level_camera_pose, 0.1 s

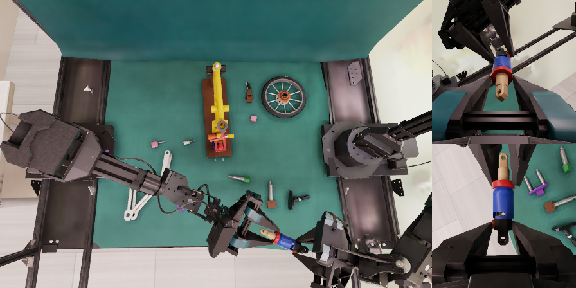R 209 568 -126, -53 85 -3, 37 27 89, 25. L 146 571 -97, 92 3 -40, -39 35 -85, 30. Camera 793, 2 97 22, 100 -2 0
R552642219447585497537527589025 L537643226592503460461535415030

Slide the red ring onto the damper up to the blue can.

R552642219447585497538527589000 L537643226592503460462536415000
